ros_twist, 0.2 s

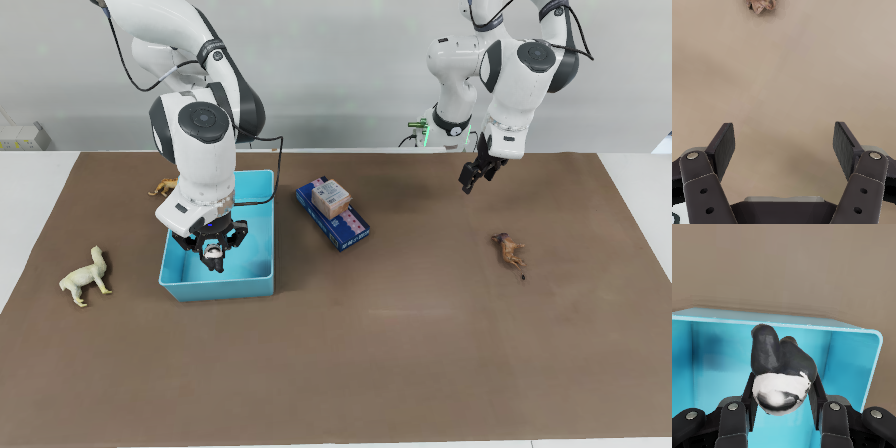R 602 -250 165, 3 -18 -98, 17 -97 18, 40. L 398 361 142, 0 0 -100, 53 -84 0, 75. Camera 1044 -27 873, -59 4 -81, 3 100 3

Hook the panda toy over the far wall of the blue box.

right_twist: {linear: {x: 0.000, y: 0.000, z: -0.002}, angular: {x: 0.00, y: 0.00, z: 0.00}}
right_gripper: {position: 0.000}
left_twist: {linear: {x: 0.000, y: 0.000, z: 0.000}, angular: {x: 0.00, y: 0.00, z: 0.00}}
left_gripper: {position: 0.074}
